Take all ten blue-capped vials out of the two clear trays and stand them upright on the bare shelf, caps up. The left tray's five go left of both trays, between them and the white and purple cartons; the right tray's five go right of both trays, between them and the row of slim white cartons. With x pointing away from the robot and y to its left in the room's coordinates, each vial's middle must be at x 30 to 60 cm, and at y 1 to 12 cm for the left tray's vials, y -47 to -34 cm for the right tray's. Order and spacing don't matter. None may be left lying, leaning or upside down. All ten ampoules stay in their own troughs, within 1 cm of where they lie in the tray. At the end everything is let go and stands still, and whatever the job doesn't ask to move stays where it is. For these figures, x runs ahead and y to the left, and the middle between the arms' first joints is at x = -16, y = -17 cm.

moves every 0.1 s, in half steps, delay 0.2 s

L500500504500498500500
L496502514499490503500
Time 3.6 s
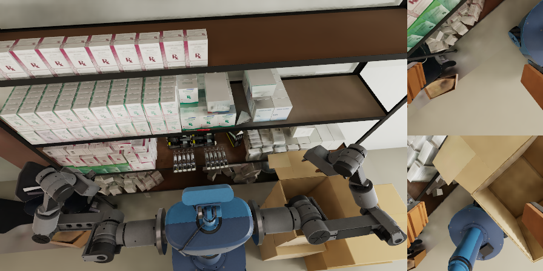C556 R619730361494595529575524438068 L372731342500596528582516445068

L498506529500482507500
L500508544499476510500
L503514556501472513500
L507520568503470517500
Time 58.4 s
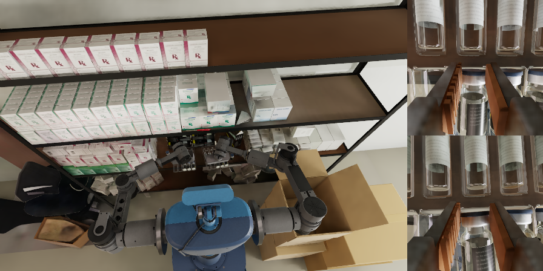C556 R514811410498593536599497515020 L464811407502598518599496511016

R500500500500500500506
R503498501500500507500 L497498499501500509500
R505496501499502514500 L496496500502502515500
R506490503503502510500 L500490500503502510500
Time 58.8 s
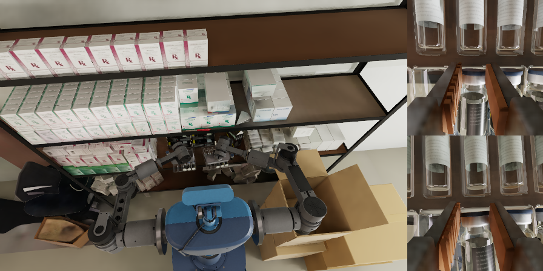C556 R514811410496593535599498516020 L464810406501598518599497511016

R504484502507500505500 L501484502506500503500
R500480504511500503500 L500480504510500501500
R501478506512500500500 L499478505511500503500
R500474504512500500500 L498474504512500500500
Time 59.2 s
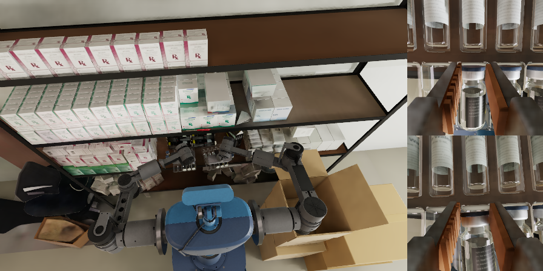C556 R514808410490592538599504515020 L464808406495598521599503510016

R500472504513500499500 L499472503514500496500
R500484504508500498500 L498484504509500499500
R501496502 L498496501
hold
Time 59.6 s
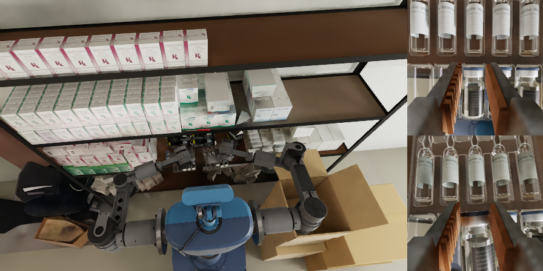C556 R514803411490588546599503516020 L464803407495595529599501511016

hold
hold
L500498496489498493508
L501496490478496485508
L501500495488496491500
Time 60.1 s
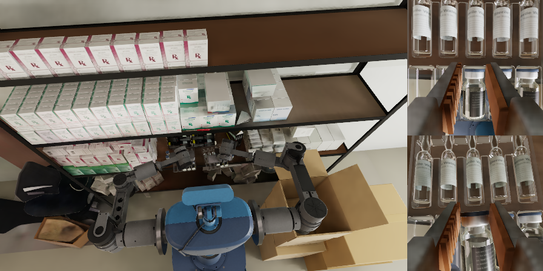C556 R514803411491588546599502515020 L464803407496596528599501511019

L500504500
L500508500497500499500
L500506500
L498506501
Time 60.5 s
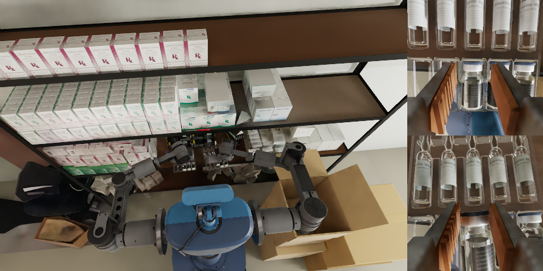C556 R514803411491588546599502515020 L464803406500598521599497513024

L500506500
L500504500
L500504500
L500506500
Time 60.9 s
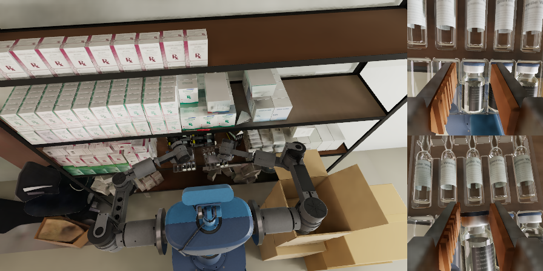C556 R514803411491588546599502515020 L464804406501598520599497513024

L500506500
L500504500
L500504500497500499500
L500504500
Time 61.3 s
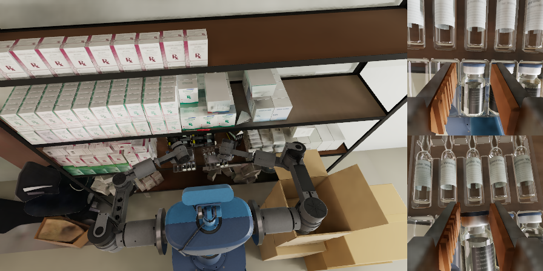C556 R514803411491588546599502515020 L464805406501598520599497513024

L500504500
L501506502
L501504502
hold
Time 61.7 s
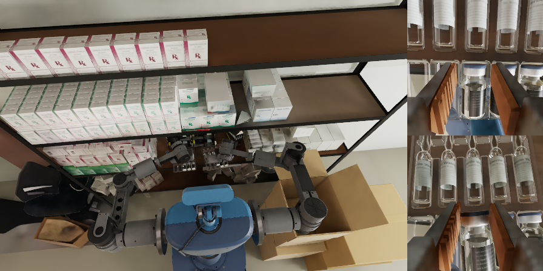C556 R514803411491588546599502515020 L463806406501598519599496513024

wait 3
L500508500
L498518501497500499500
L499518503
L500514500
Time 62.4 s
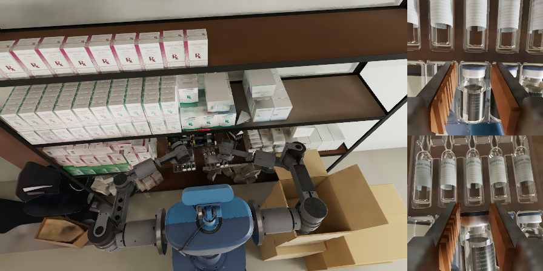C556 R514803411491588546599502515020 L464807406501598519599496513024

L500512500
L499510503
L500506500
L500504500
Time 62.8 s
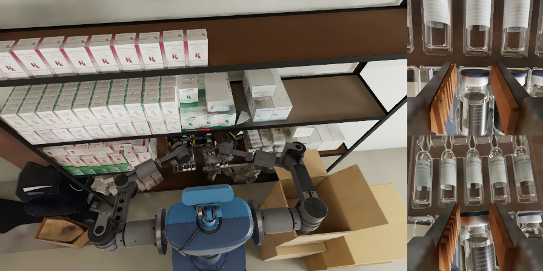C556 R514803411491588546599502515020 L463810407501598518599496513024

L500502500497500499491
L500500500497500499491
hold
hold
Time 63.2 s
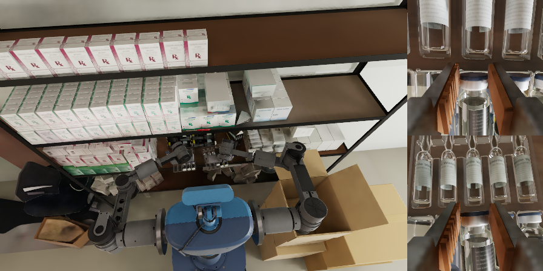C556 R514803411491588546599502515020 L463811407502599517599496513019

hold
L500498500502500508506
L500496500502502515500
L501488502503502510500
L501484502506500503500
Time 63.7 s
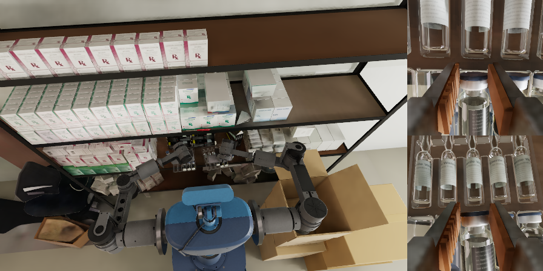C556 R514803411491588546599502515020 L463811407498598518599500513019

L499480503510500501500
L499478503510500501500
L499474505512500500500
L499472505513500499500
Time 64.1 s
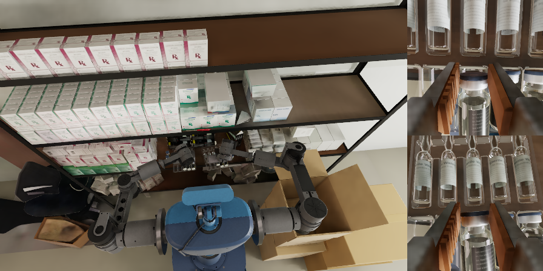C556 R514803411491588546599502515020 L464808407495597523599502512019

L498484504509500499500
hold
hold
hold
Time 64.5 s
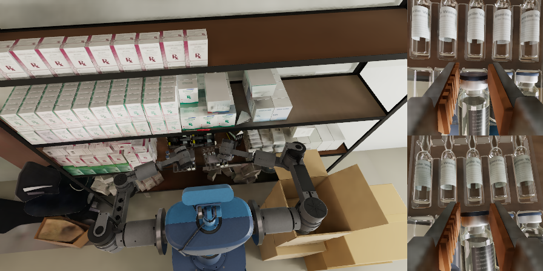C556 R514803411491588546599502515020 L464803408495595530599501513019

hold
R508492502513502502500 L492492502512502500500
R518486503525506506500 L482484506523504500500
R519488505522504506500 L481486507521504500500
R522488506523504503500 L480488505521504500500
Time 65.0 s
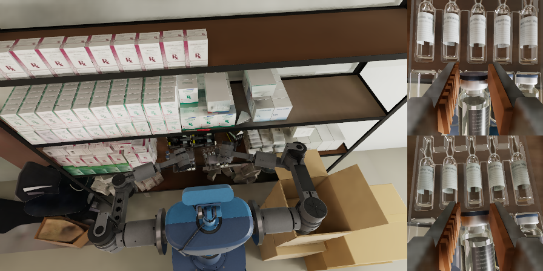C556 R514802411490586550599503515020 L463802408495594534599501512019

R524486505526506505500 L478488506525506499500
R518488503523504503500 L480490505522504499500
R521490504523504503500 L479492503522504499500
R524488505527506507500 L476490502526504497500
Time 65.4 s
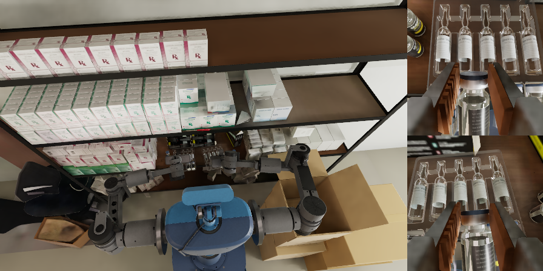C556 R519798412489573568599505511020 L458799410497585552600498508019

R521492504521506504500 L480494502520502498500
R520494502521504504500 L478496501521504500500
R524492505527506507500 L473494502529504497500
R520498502521506504500 L478496499521502497500
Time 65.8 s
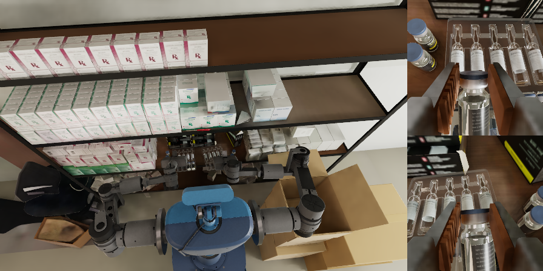C556 R524796413489559580599507508020 L454797410500575566600496505019

R520498502521506504500 L479498496520502498500
R524496502527506507500 L475496496525504499500
R521500500519504505500 L477498497521502500500
R523502500518506503500 L477502497520502498500
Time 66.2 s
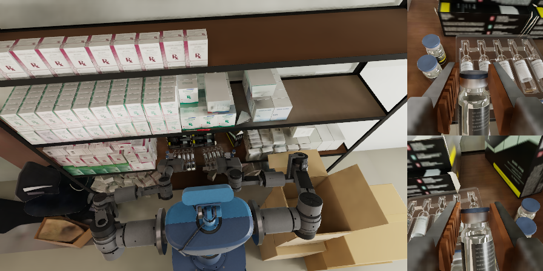C556 R528794415491542590599510505020 L449796410503562579600493501019

R527498503525508506500 L475504496524504498500
R523500500522508506500 L477504497522502499500
R524502498521508504500 L480504498520502498500
R526502497521508504500 L479504496521504497500
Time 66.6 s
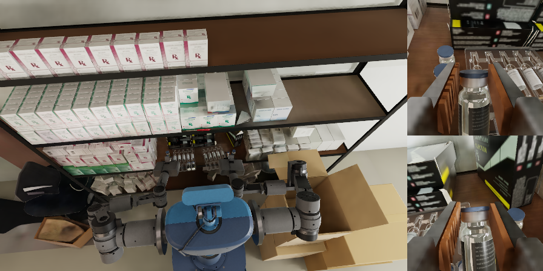C556 R532794415493528596599514503020 L445796410506549587600492498019

R529502497521508504500 L477506497522504499500
R516502500513504502500 L487504498512502500500
R515504498511504503500 L489504497512502500500
R526502497516508504500 L485506497519502496500
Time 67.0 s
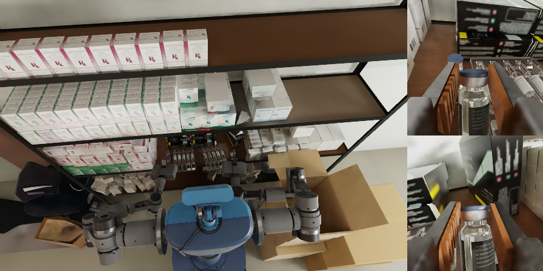C556 R539794415499512599598518499020 L440797409509534594599490494019

R528504496518508503500 L483508498520502498500
R520504498515506503500 L487506498514502501500
R520504498514506501500 L488506500514504501500
R524504498515508503500 L485506502518504499500
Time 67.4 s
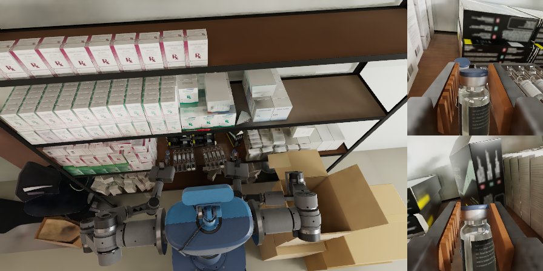C556 R544795415505500600598520495020 L438798409511522597599489492019

R526506497518508503500 L484506500519504501500
R521506497515506503500 L487506498515504503500
R520508495515504498500 L490506499515504503500
R522510494516504495500 L488506500515502503500
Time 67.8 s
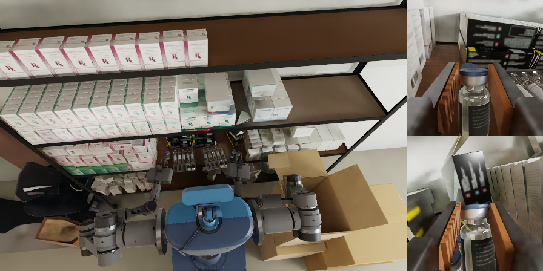C556 R549796415510489599597523493020 L435798409513510599599489488019

R522512494516506495500 L488508500516502504500
R522512494517506497500 L489508502518502503500
R517516497517502490500 L490508503521500504500
R512522500519498482500 L490510503524498505500
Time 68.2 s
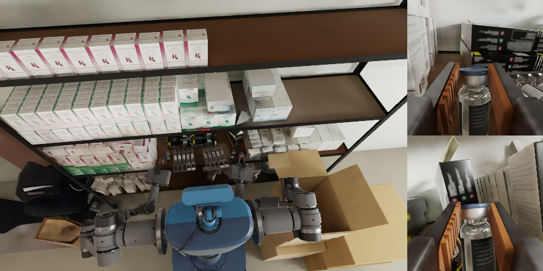C556 R555798414514475596597522492020 L431800409515497599599493485019

R507520500516498484500 L493510504522498506500
R502520503512502488500 L497514506516496504500
R498522508509504492500 L499520505513496502500
R495520507508506493500 L500520504513498502500
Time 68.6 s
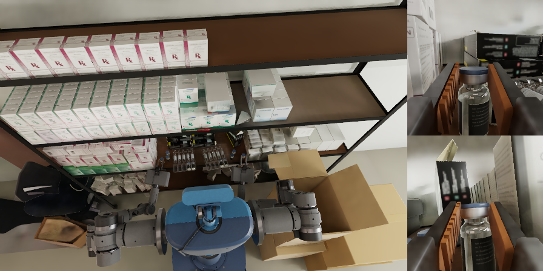C556 R558802414511462592599513494019 L429803410514482597599499486019

R496516505505504497500 L501516506508498502500
R497512502 L503512505
R498510501 L503508501
R498508501 L500506500
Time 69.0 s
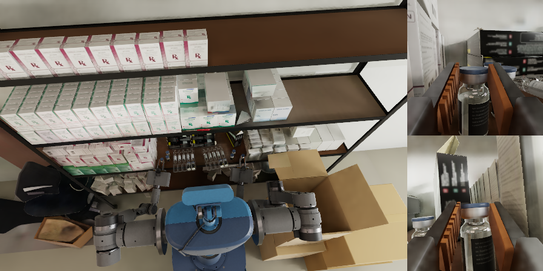C556 R557806415511457589599509492019 L429807411512475596599502488019

R498504501500500500514 L500502500500500500514
R500500500500500500514 L500500500500500500508
hold
hold
